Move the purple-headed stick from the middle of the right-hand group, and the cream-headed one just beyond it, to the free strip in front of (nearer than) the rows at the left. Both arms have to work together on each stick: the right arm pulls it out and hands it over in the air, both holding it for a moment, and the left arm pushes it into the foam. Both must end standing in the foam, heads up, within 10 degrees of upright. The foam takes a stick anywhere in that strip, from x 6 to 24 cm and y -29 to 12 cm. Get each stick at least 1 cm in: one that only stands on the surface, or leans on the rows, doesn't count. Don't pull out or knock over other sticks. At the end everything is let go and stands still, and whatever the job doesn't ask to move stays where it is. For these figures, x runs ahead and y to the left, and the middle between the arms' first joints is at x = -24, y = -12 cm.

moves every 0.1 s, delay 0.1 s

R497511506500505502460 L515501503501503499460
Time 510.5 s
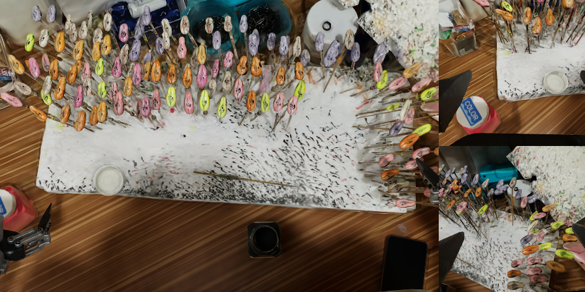C575 R575706306465557574592508538102e594657159 L414745295517554582598499481101e414660152

R494521511500511503460 L530503507502507498460
R490524512500512505460 L535503508503509498460
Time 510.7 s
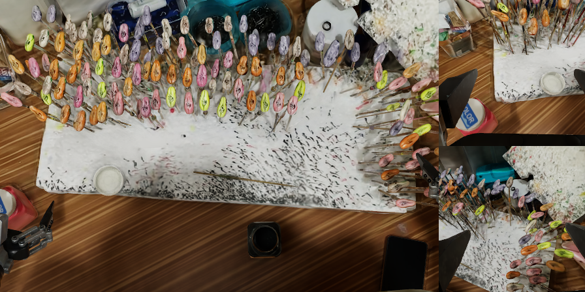C575 R575710309470557577595509530073e591660160 L420745296521553582597498476073e414661153

R489523512501512505460e493512505 L534504508503508498460
R491525513501512505460e498510506 L536505508503508498464
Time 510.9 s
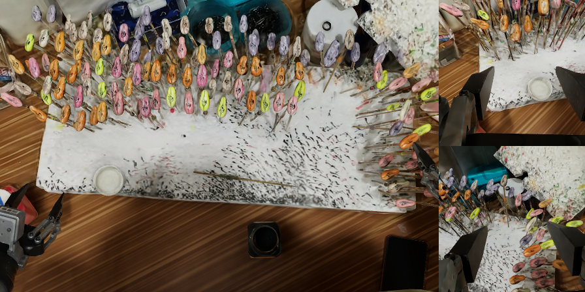C575 R574714312476555580597511521048e588664160 L427746298526550582596498471049e413663155

R488526509500511505468 L535504508503508498476
R491523510500512505483 L534504508503508498490
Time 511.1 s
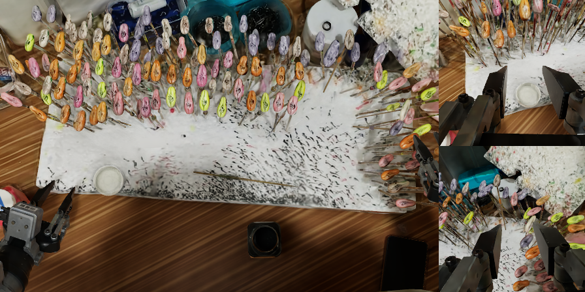C575 R572720313481555582598514513022e585666161 L434746300532548582594497465028e412665157

R492522510500512505494e492515508 L535504508503508498500
R493521510500512505500e500511509 L535504508502508498500
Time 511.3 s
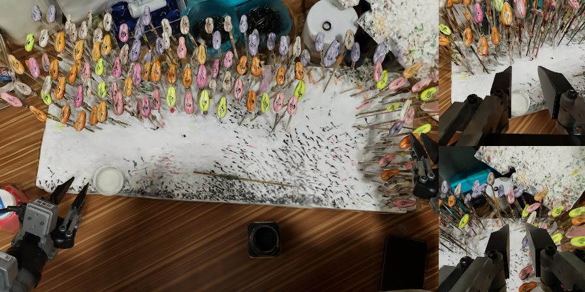C575 R572724315488554583598517503017e583670162 L441747302537546581591497460026e412668159

R491523507500511505500 L535504508502508498500
R492522507501512505500 L535503508503509498500
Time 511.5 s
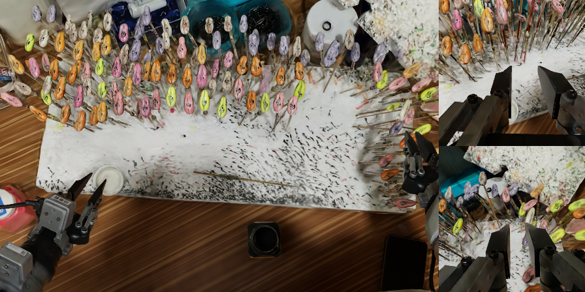C575 R570728317493554584598520495017e580672164 L448748304542544579589497455026e411670162

R495521506500512504500e492512509 L534504507503508498500
R495520505500512504500e500510510 L534504508503508498500
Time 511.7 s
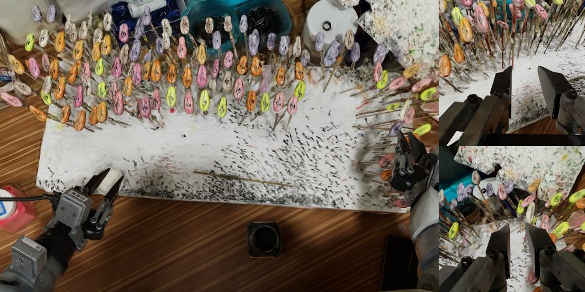C575 R570732318500553585596523485017e577675165 L455748306547542578586497449026e411673165

R494519504500511504500 L536504508503508498500
R494520503500511505500 L534504508503508498500
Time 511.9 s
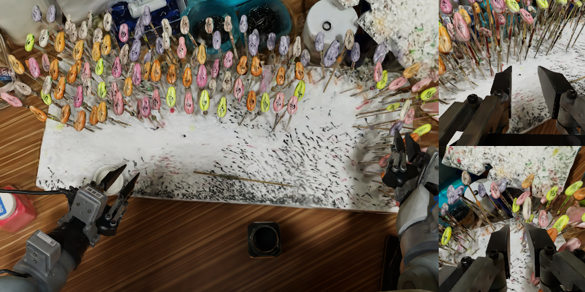C575 R569736319505554584594525478017e575677167 L462749308552540575583497444026e411676168

R496518504501512505500e493512510 L535504508503508498500
R497519503501513505500e500512513 L535504508503508498500
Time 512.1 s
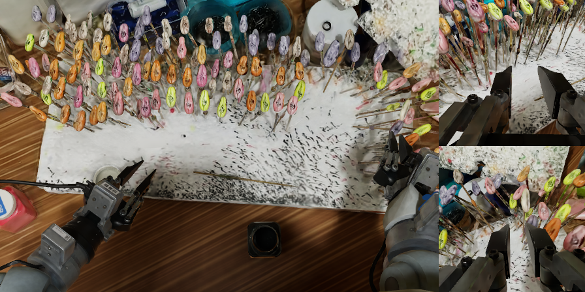C575 R570740319512553584590529469017e573680169 L469750309557537573579498439026e412680172

R495519503500511504500 L535504508502508498500
R495518503500511504500 L534504508502508498500
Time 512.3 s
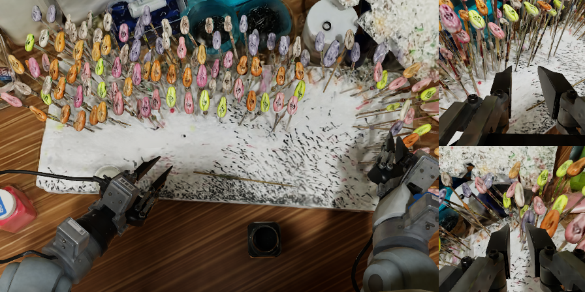C575 R569743319517554583587531461017e570682171 L477750311562535570576498435026e413683176

R497516503500512504500e493513514 L535503508503508498500
R497515502500511504500e503512515 L532504507503507498500
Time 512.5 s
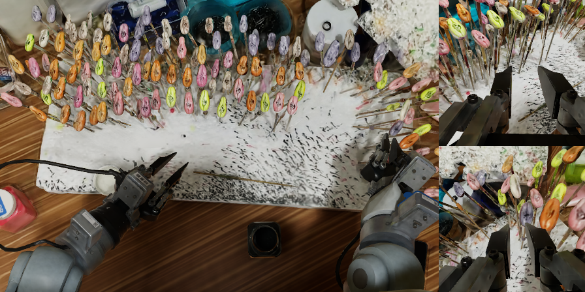C575 R569747319524554580582534453017e568685173 L484751313566533567572498430026e414686180

R496509503500505502500 L520503505501505499500
R497508502500505502500 L516503504501504499500
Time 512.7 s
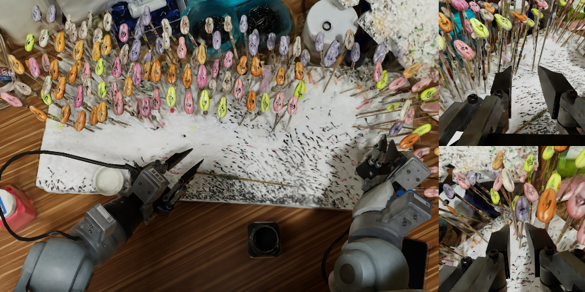C575 R569749320526555580579535450017e568686175 L489751314569531565569498427026e415688183

R500508501500506502500e510507511 L516502504502504499500
R498507502500505502500e519507513 L517503503501504499500
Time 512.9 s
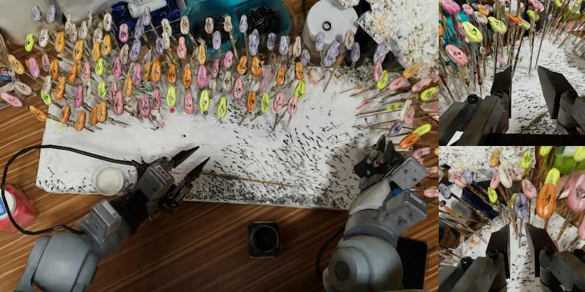C575 R569750320530555578575536445017e569688177 L492751315571530563567499425026e416690185

R498505503500504501500 L513502503
R497504502501503501500 L511501503501502500500
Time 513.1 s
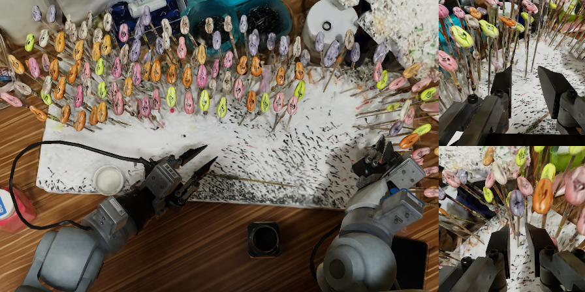C575 R569751320531556577574537443017e571689179 L494752316573530562565499424026e417691186

R499504501501503501500e517503510 L509501502
R499504500e526503513 L507501502501502499500
